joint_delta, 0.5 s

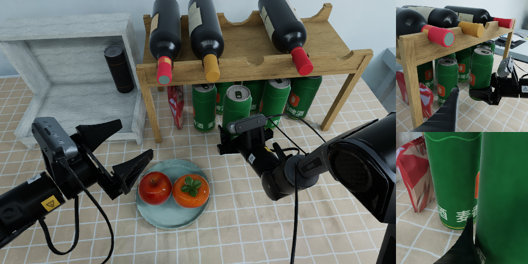R joints 21 114 -36 8 -58 -3, 431 -157 71, 93 24 -29, 25 -97 0, 65. L joints -20 70 -28 48 -44 -40, 280 66 248, 61 -79 -9, -79 -61 4, 89. Camera 13 -37 595, 62 -4 -79, -10 -99 -3

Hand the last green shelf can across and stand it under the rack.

R501566308689551392485 L503485519495524516499
